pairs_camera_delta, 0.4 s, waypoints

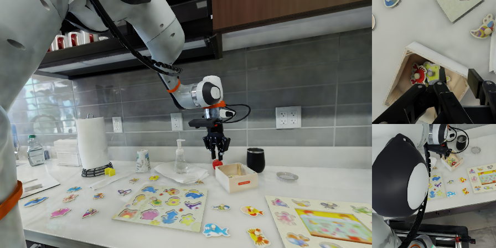R 136 146 663, 8 100 5, -63 1 78, 31. Camera 352, -7 -99 -11

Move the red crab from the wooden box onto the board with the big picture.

position x=+77 y=-21 z=+34 rotation rx=+2.6 ry=-7.9 rz=+0.6 grip=+1
